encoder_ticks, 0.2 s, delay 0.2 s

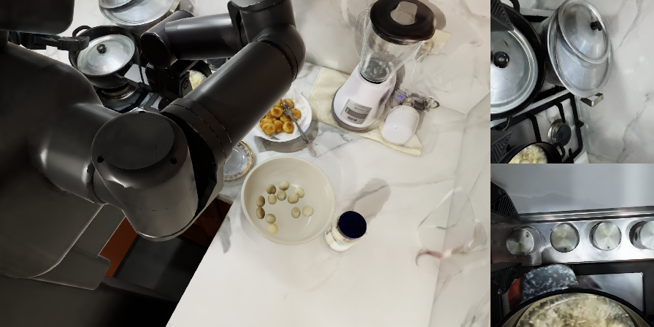R joints 92 -169 -67 -102 -92 63 -17, 308 14 70, 6 5 -100, 100 -6 6, 46. L joints 20 7 29 -153 -15 69 -56, 373 342 252, 79 -19 -58, -25 -97 -2, 103. Camera -80 -374 870, 40 19 -90, 42 -91 -1
3100,128,1284,891,1000,2762,1851,46,2273,2131,2381,304,1873,2829,1415,103

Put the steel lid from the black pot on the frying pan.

3108,135,1269,886,1002,2772,1847,46,2273,2131,2381,304,1873,2829,1415,103
